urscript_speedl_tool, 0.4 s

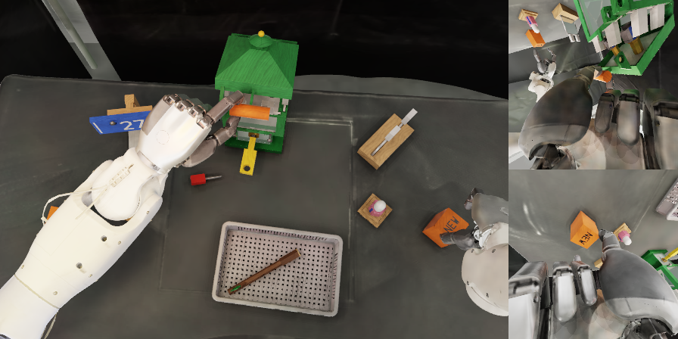R 383 851 162, 0 100 1, -68 1 -73, 65, tips -57 -57 201, -55 -135 201, -25 -77 96, -5 -80 91, 13 -87 82. L -29 687 321, 70 40 59, 7 -87 50, 18, tips -43 81 194, -43 109 194, -25 77 98, -4 79 93, 14 85 83. Camera 950, 0 95 30, 100 0 0

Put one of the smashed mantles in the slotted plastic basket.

speedl(in_tool([0.000, 0.000, 0.000, 0.00, 0.00, 0.00]), a=5) # right
rq_move(74) # right
set_thumb([0.000, 0.000, 0.000]) # right
set_index([0.000, 0.000, 0.000]) # right
set_middle([0.000, 0.000, 0.000]) # right
set_ring([0.000, 0.000, 0.000]) # right
set_little([0.000, 0.000, 0.000]) # right
speedl(in_tool([-0.007, 0.054, -0.009, 0.00, 0.00, 0.00]), a=5) # left
rq_move(255) # left
set_thumb([0.000, 0.000, 0.000]) # left
set_index([0.000, 0.000, 0.000]) # left
set_middle([0.000, 0.000, 0.000]) # left
set_ring([0.000, 0.000, 0.000]) # left
set_little([0.000, 0.000, 0.000]) # left
